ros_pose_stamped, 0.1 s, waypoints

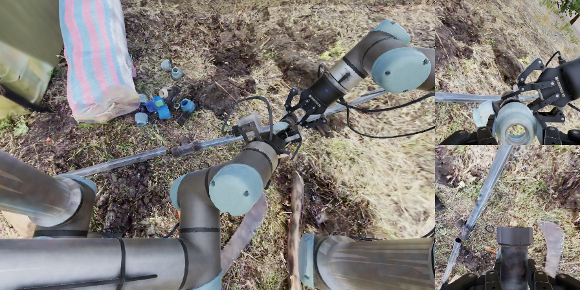R 399 -199 293, -29 54 -79, -68 -70 -23, 34. L 335 -156 351, 67 -45 -59, 2 -78 63, 53. Camera 53 3 872, 42 2 -91, 3 -100 0
right_pose: {position: {x: 0.3989, y: -0.1993, z: 0.2925}, orientation: {x: -0.888, y: 0.324, z: 0.242, w: 0.218}}
right_gripper: {position: 0.0343}
left_pose: {position: {x: 0.3353, y: -0.1556, z: 0.3511}, orientation: {x: 0.882, y: 0.130, z: 0.334, w: 0.307}}
left_gripper: {position: 0.0527}

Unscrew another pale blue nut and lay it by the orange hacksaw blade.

right_pose: {position: {x: 0.3990, y: -0.1992, z: 0.2918}, orientation: {x: -0.887, y: 0.328, z: 0.244, w: 0.215}}
right_gripper: {position: 0.0000}
left_pose: {position: {x: 0.3294, y: -0.1525, z: 0.3534}, orientation: {x: 0.884, y: 0.128, z: 0.332, w: 0.304}}
left_gripper: {position: 0.0121}
